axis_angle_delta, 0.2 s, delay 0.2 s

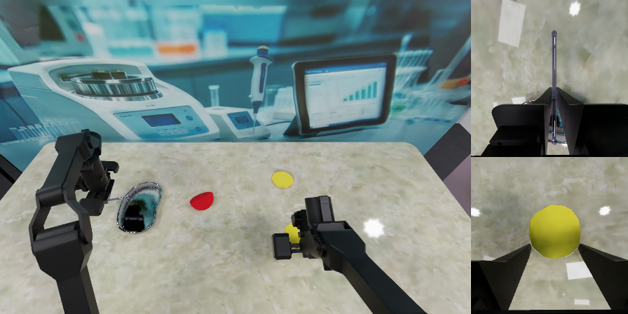R 303 -200 45, 41 4 -91, 7 -100 -1, 77. L 434 399 58, -2 12 -99, 100 6 -1, 5. Camera 13 -18 701, 69 1 -72, 1 -100 0

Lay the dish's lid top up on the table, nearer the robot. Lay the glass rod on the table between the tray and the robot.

right position: -1.2 -0.1 -0.5; rotation: 0.06 -0.95 0.31 0.2; gripper: 7.1
left position: 0.0 0.0 0.0; gripper: 0.0
